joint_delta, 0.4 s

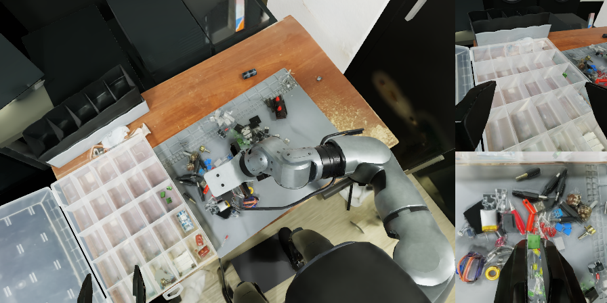R joints -78 -32 54 -10 18 66 47, 296 20 73, 19 45 -87, 98 -5 18, 10. L joints -7 24 66 -37 -5 59 -82, 221 288 155, 91 -34 -25, -34 -94 6, 82. Camera 161 79 748, 26 -13 -96, -49 -87 -1

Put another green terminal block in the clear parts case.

R379831474818443606361493 L500500500500500500500501
